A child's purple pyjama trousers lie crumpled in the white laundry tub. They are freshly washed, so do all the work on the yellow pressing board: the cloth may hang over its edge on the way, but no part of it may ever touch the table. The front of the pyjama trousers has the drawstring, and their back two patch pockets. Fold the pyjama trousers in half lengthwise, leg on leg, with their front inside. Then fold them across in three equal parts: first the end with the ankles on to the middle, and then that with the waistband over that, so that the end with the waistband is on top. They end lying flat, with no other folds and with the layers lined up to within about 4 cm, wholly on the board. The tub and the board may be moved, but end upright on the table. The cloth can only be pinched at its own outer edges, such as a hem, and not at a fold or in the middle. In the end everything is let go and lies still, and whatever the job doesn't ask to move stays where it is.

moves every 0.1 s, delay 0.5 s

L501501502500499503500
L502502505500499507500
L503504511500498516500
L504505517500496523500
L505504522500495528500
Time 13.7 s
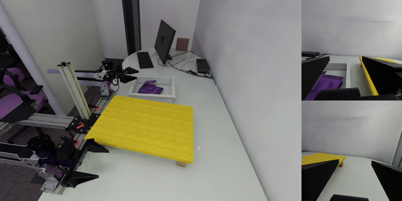C540 R462616306599501488488494401089 L480612453600496492492496400089

L506505523500495530500
L507506524500494532500
L507508523499495532500
L508510523499495532500
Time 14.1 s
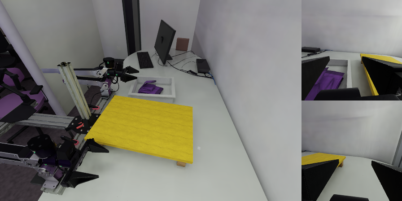C540 R462616306599501488488494401089 L481614457599514494495494400089

L508512523499495532500
L508515523499495533500
L507516523499495532500
L507516521499496530500
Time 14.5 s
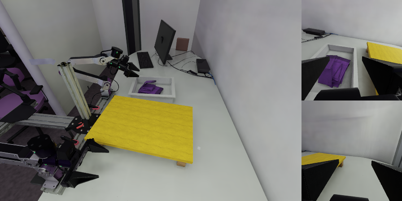C540 R462616306599501488488494401089 L482616465585553500505494400089

L507515520499497528500
L506511515499498521500
L505508510499499514500
L502505504500500506500
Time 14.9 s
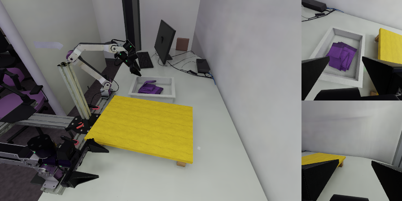C540 R462616306599501488488494401089 L484621474555583505515496401089

L501502502
hold
hold
L503501501501505501460
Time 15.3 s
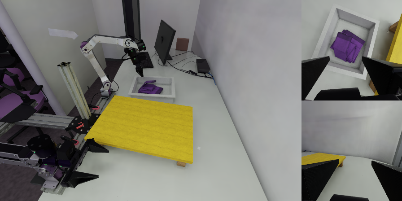C540 R462616306599501488488494401089 L485626480529596505519499402089

L506500502501509501460
L513499503501518500460
L518499504502526500478
L522499505503529501491
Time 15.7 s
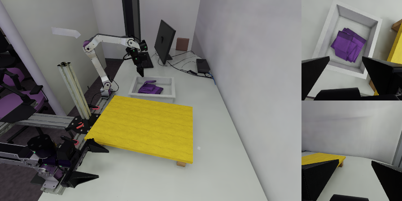C540 R462616306599501488488494401089 L486626480528596505520499402089

L524500505502530501500
L525501505502531501500
L525501506502532500500
L525504505502532499500
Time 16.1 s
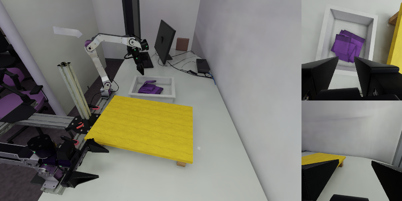C540 R462616306599501488488494401089 L490625481529596501494503400036

L525507506502531498500
L524509506501531497500
L524510506501531497500
L524512506501531497500
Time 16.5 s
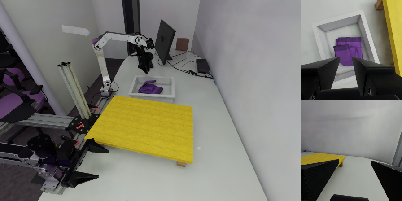C540 R462616306599501488488494401089 L499624483527596493450508414035

L525512505501531497500
L529518507500528497500
L534523508500526497500
L534535507499521500500
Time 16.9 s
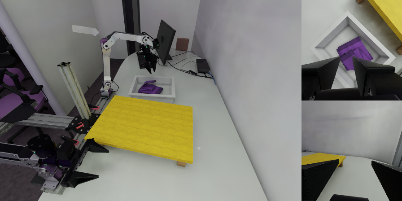C540 R462616306599501488488494401089 L508626485527595484417514446035

L533544504498517503500
L520552497496511507500
L509555491494507510500
L501543491495504509500
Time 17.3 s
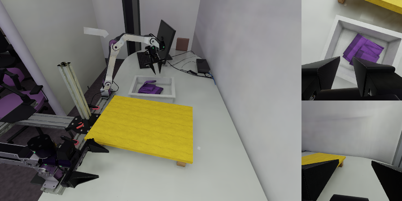C540 R462616306599501488488494401089 L519631487524594476403521485035

L499530493497502507500
L499514495498501504500
L500504497
hold
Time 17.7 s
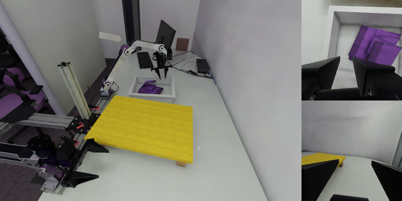C540 R462616306599501488488494401089 L527648488514594469401514500035

hold
hold
hold
L500503498
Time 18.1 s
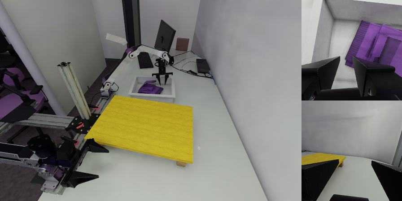C540 R462616306599501488488494401089 L526656487507594466400508501035

L500505498
L500511496
L500517495
L499517495
L498516496
L498511498
L499508498
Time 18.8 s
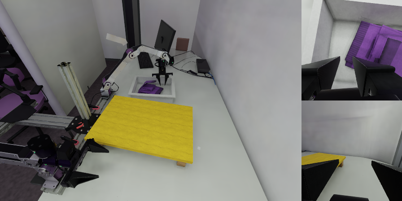C540 R462616306599501488488494401089 L527657486507594466400508502035

L500504499
L500503499
L500503500
L500502499
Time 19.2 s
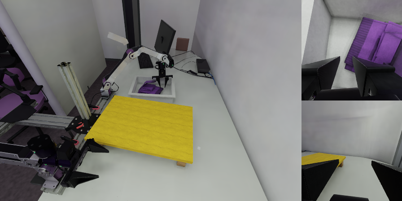C540 R462616306599501488488494401089 L526661484507594466400508502035

L500502500
L499503500500500500466
L499504500500500500466
L499503499500500500480
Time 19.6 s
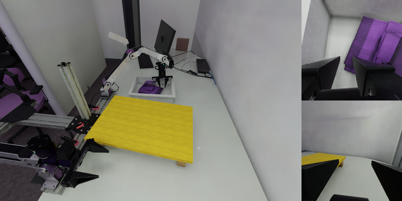C540 R462616306599501488488494401089 L526662484507594466400508502035

L499503500500500500488
L500501500500500500488
L500500500500500500488
L499494501
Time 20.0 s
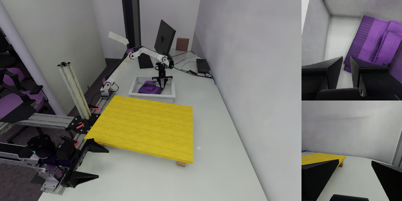C540 R462616306599501488488494401089 L526663484507594466400508502013

L498488502
L497476504
L497465507
L500473506
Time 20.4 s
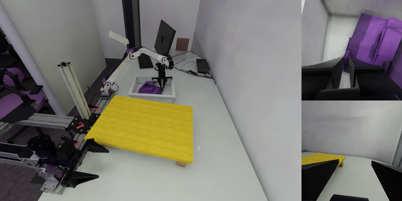C540 R462616306599501488488494401089 L526664484507594466400508502013

L501487505
L500497502
hold
hold
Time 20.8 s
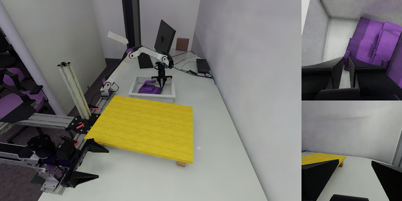C540 R462616306599501488488494401089 L525658484505593465400506502013

hold
hold
hold
hold
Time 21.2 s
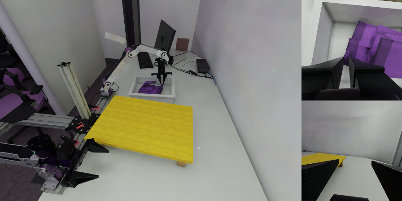C540 R462616306599501488488494401089 L525654485507594466400508502013

hold
hold
R500500500500500500460 L499497499501500499490
R500500500500500500460 L498494499
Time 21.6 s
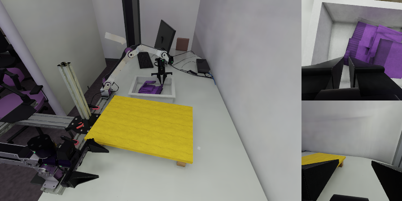C540 R462616306599501488488494401089 L525654485507594466400508502012

R500500500500500500465 L495487497503501497490
R500500500500500500484 L494481496504501495490
R500500500500500500494 L491471494506501493490
L489465492507501492490
R500499500 L487455490509502489490
R500498501498499500500 L486449490510502486490
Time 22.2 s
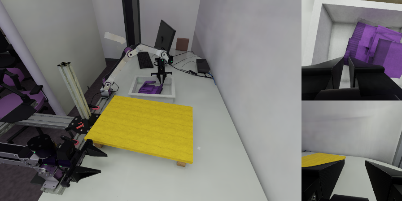C540 R462616306599501488488494401046 L524653485507594467400509502012

R500496501497499500500 L484441489511501483490
R500494502496499501500 L483436489512501482490
R499491502496498501500 L483433490513501480490
R499490503495498500500 L485433490513500478490
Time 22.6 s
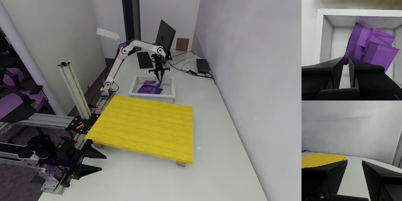C540 R462616306599501488488494401040 L520641483516596475402517506012

R499488502493498500500 L486433491513499477490
R500486504492497500500 L487432491512500477490
R499483504490496500500 L489431493511499476490
R499482505489496500500 L491430494511498476490
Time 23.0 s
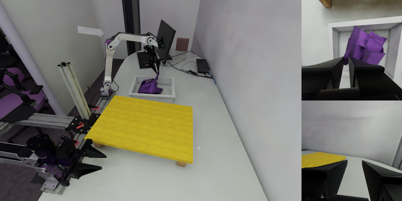C540 R462614307600501491491490401040 L514619480535593490408536512012

R499479504488496500500 L493429494510498476490
R499477506487495500500 L494428494509499475490
R499475505486495500500 L495427496508498476490
R498474507485494500500 L495427496508497476490
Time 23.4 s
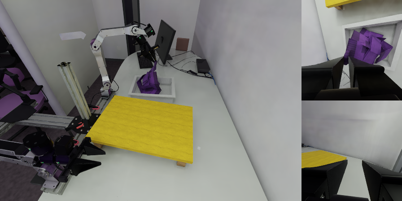C540 R462609309600500496496478403040 L509595478559580505420557519012

R498471506484494499500 L497427497506497476490
R499469507483494498500 L497428497505498477490
R499467507482494497500 L497428498504497477490
R499467509481493498500 L498428497504498477490
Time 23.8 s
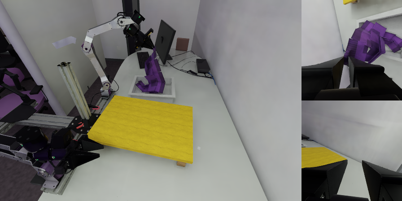C540 R461601311600500503503460408040 L506571476579559517439575526012

R499467507481493497500 L499433493503500479490
R499467508482493497500 L501439489502501482490
R499468506482493496500 L501448481501504484490
R499468508482492496500 L501454474500506486490
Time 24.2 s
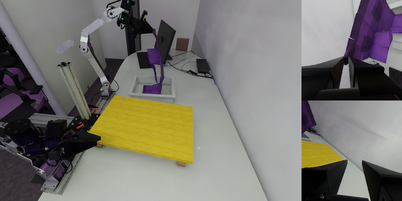C540 R460591315599499513510439421040 L505544476591533524461587531012

R499470505484494495500 L501464466499509489490
R499471507485493495500 L501470459499512491490
R499473506485494496500 L501480450499515493490
R500474505486494496500 L501486444499516495490
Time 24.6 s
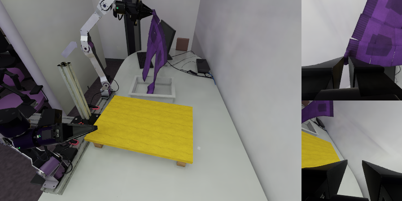C540 R460579319597499524514420442040 L505522472597510524482592534012

R500476505488494495500 L501493438499518497490
R500478505489494495500 L501495435499520498490
R500480505489494495500 L501497434499520499490
R500479504489494495500 L501497434499520499490
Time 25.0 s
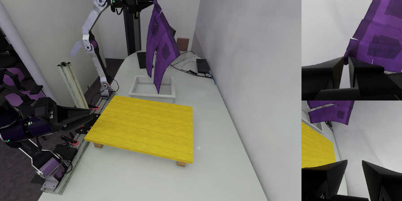C540 R459568322594500534513408464040 L506512457600499509497594535012

R500481504490495496500 L501498437499519498490
R500483503491495496500 L501498441499518498490
R500486503493495497500 L500498450499515499490
R500488502494497497500 L500497457499513499490
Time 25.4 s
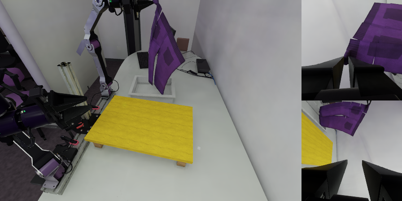C540 R458560324591499542508402481040 L506511433599498484507594534012

R500490502495498498500 L500498466499510499490
R500492502496497498500 L500498472499508500490
R500494502498498499500 L499497481499506499490
R501496500499499499500 L499497487498504499490
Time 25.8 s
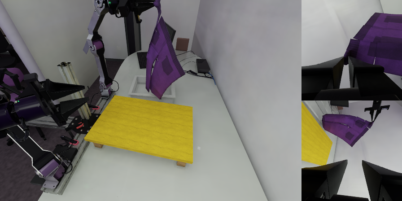C540 R458554326587500549503400494040 L507511411592498462515594532011

R500497500 L499496494
L498496497
L498496499
L498497499
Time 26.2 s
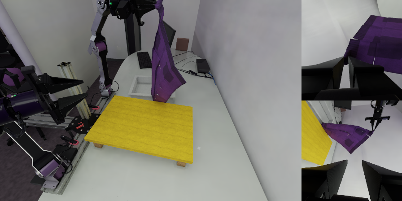C540 R458551327586500551501400499040 L508512400587498451518593530011

L498497499
L498497499
L498497499
L499498500
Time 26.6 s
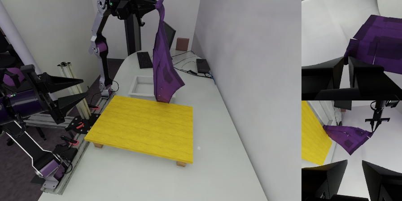C540 R458551327586500552501400499040 L508512398587498451519594530011

hold
hold
hold
hold
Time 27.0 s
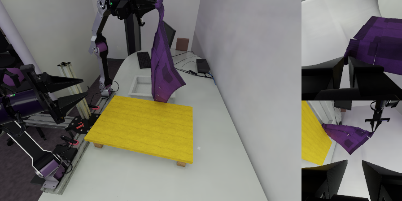C540 R458551327586500552501400499040 L508511398587497450520594529011

hold
hold
hold
hold
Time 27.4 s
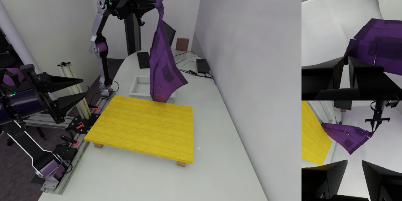C540 R458551327585500552501400499040 L507511398587497450520594528011

hold
hold
hold
hold
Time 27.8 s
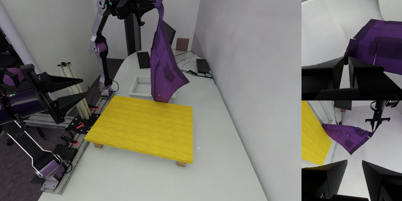C540 R458551327585500552501400499040 L507511398587497450520594528011

hold
hold
hold
hold
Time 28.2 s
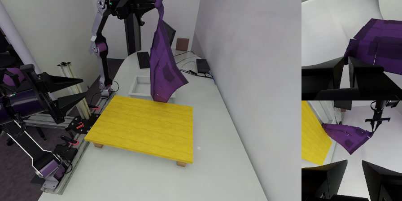C540 R458551327585500552501400499040 L507511398587497450520594528011

hold
hold
hold
hold
